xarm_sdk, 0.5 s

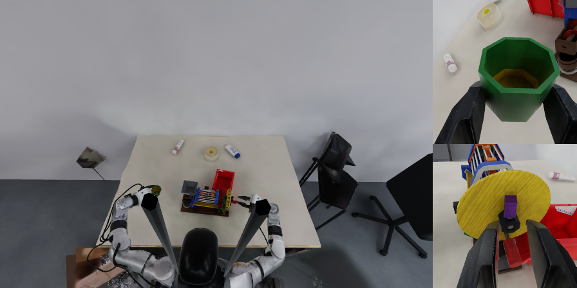R 339 -151 171, 31 94 -16, 95 -30 9, 21. L 347 283 211, 68 -57 -46, -73 -51 -45, 46. Camera -49 -47 1061, 65 3 -76, 6 -100 1
right.set_servo_cartesian([339.1, -151.5, 170.5, 149.2, -79.6, 102.7])
right.set_gripper_position(215)
left.set_servo_cartesian([346.6, 283.1, 211.2, -135.3, -50.0, -92.3])
left.set_gripper_position(471)

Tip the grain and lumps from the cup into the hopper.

right.set_servo_cartesian([339.3, -151.6, 170.3, 149.4, -79.6, 102.5])
right.set_gripper_position(211)
left.set_servo_cartesian([312.8, 325.0, 169.9, -146.4, -66.2, -66.6])
left.set_gripper_position(8)
